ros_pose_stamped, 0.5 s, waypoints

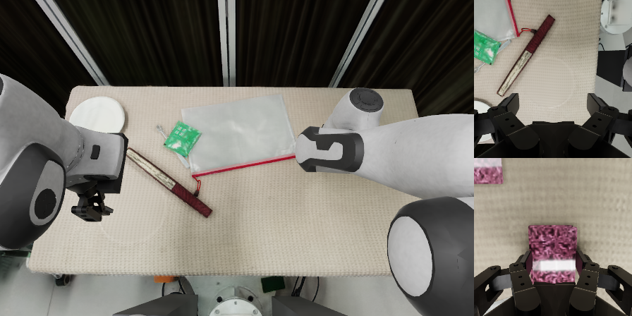R 520 -256 21, 0 1 -100, -100 0 0, 54. L 333 251 298, 0 -3 -100, -100 -1 0, 85. Camera 184 -1 864, 36 0 -93, 2 -100 0
right_pose: {position: {x: 0.5199, y: -0.2565, z: 0.0212}, orientation: {x: -0.706, y: 0.708, z: 0.003, w: 0.006}}
right_gripper: {position: 0.0540}
left_pose: {position: {x: 0.3328, y: 0.2506, z: 0.2982}, orientation: {x: 0.710, y: -0.704, z: 0.009, w: 0.012}}
left_gripper: {position: 0.0850}

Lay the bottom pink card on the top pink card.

right_pose: {position: {x: 0.5244, y: -0.2567, z: 0.0201}, orientation: {x: -0.705, y: 0.709, z: 0.000, w: 0.004}}
right_gripper: {position: 0.0419}
